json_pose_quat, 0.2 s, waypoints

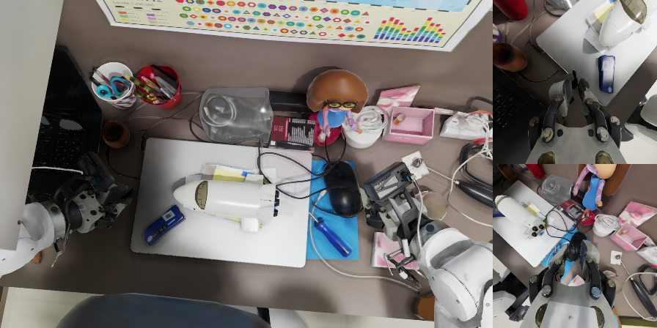R 384 -266 175, 63 48 -61, 60 -80 -1, 22. L 340 202 75, 44 -59 -68, -72 -68 13, 8. Camera 203 -59 1029, 23 2 -97, 9 -100 0
{"right": {"position": [0.384, -0.266, 0.175], "rotation": [0.145, -0.851, -0.283, -0.418], "gripper": 0.022}, "left": {"position": [0.340, 0.202, 0.075], "rotation": [0.209, 0.852, -0.338, 0.340], "gripper": 0.008}}

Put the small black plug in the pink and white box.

{"right": {"position": [0.357, -0.222, 0.179], "rotation": [0.185, -0.818, -0.356, -0.413]}, "left": {"position": [0.323, 0.174, 0.084], "rotation": [0.275, 0.796, -0.384, 0.379], "gripper": 0.001}}
